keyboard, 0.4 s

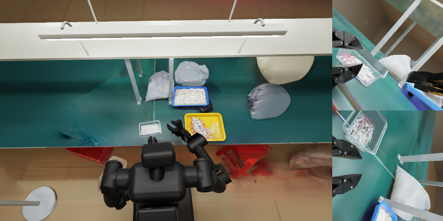R 31 1303 592, -52 53 67, 79 0 61, 35. L -118 1344 480, -17 0 99, 66 74 11, 34. Camera 1414, 0 88 48, 100 0 0

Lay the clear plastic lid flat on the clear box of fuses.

R> x1 L> a1 f1 i8 l44
